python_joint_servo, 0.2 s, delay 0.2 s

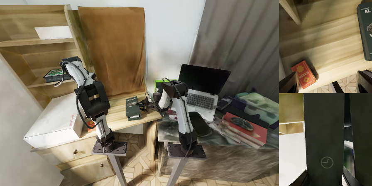R joints 25 125 46 59 -57 76, 335 81 57, 12 98 -18, -7 -17 -98, 31. L joints 42 77 90 -86 21 35, 226 356 275, 44 -8 -89, 5 -99 11, 69. Camera -323 7 652, 82 7 -57, 6 -100 -3
right.servo_j([0.435, 2.177, 0.808, 1.029, -0.991, 1.331])
right.gripper.move(0.031)
left.servo_j([0.739, 1.345, 1.579, -1.508, 0.363, 0.611])
left.gripper.move(0.069)

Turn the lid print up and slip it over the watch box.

right.servo_j([0.409, 2.122, 0.719, 1.034, -1.015, 1.282])
right.gripper.move(0.021)
left.gripper.move(0.070)
